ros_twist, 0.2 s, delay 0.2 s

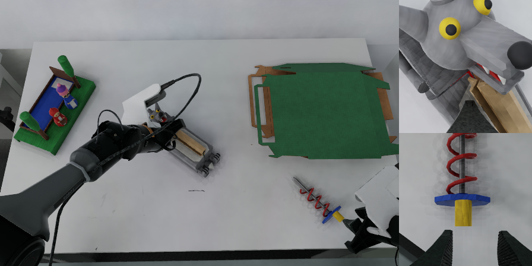R 153 -319 91, 33 19 -92, 60 -80 5, 35. L 343 85 81, 38 -29 -88, 30 -86 41, 0. Camera 4 -3 850, 42 1 -91, 0 -100 -1

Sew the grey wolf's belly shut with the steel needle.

right_twist: {linear: {x: 0.001, y: 0.000, z: 0.000}, angular: {x: -0.01, y: 0.00, z: 0.00}}
right_gripper: {position: 0.036}
left_twist: {linear: {x: 0.000, y: 0.000, z: 0.000}, angular: {x: 0.00, y: 0.00, z: 0.00}}
left_gripper: {position: 0.000}
